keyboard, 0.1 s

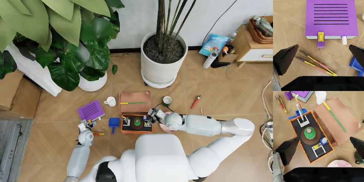R 63 1135 312, -51 79 35, 52 -4 85, 100. L -453 1318 285, -28 81 51, 88 0 48, 100. Camera 1506, -2 91 41, 100 2 0

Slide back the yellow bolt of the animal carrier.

R> a2 f3 s2 k1 L> a1
